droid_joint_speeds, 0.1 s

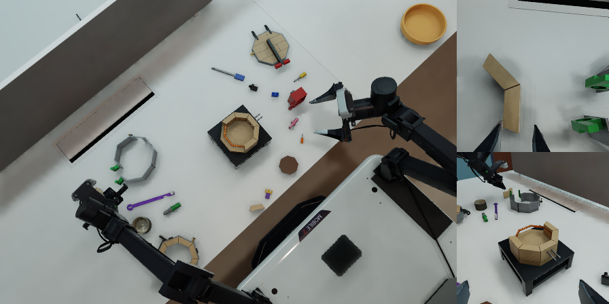R joints -4 49 34 -6 -54 -19, 276 -184 226, 60 76 -24, 79 -62 -1, 88. L joints 15 126 102 -25 10 10, 568 434 70, 64 1 -77, 4 -100 1, 26. Camera 204 200 1200, 17 -13 -98, -69 -73 -2

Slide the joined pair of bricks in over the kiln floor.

[0.00, 0.00, 0.00, 0.00, 0.00, 0.00, 0.00, 0.03, 0.00, -0.03, 0.07, 0.03, 0.03, 0.69]
